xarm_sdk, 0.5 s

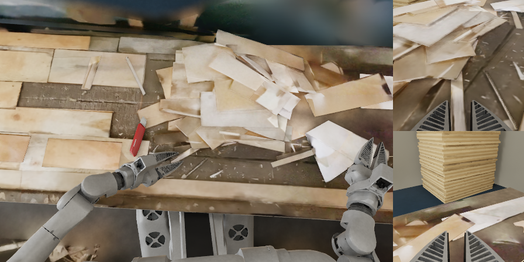R 297 -542 241, 77 -53 -34, -57 -82 0, 20. L 346 59 22, 35 -74 -58, -90 -44 0, 27. Camera 86 14 1151, 30 -3 -95, -7 -100 1
right.set_servo_cartesian([297.3, -542.1, 241.0, 179.2, -70.0, -33.8])
right.set_gripper_position(141)
left.set_servo_cartesian([345.7, 59.0, 22.3, 179.5, -54.9, -63.7])
left.set_gripper_position(190)

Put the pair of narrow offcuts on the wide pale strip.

right.set_servo_cartesian([297.2, -542.3, 241.0, 179.2, -70.0, -33.8])
right.set_gripper_position(144)
left.set_servo_cartesian([346.8, 61.1, 15.3, 179.6, -54.6, -63.5])
left.set_gripper_position(188)
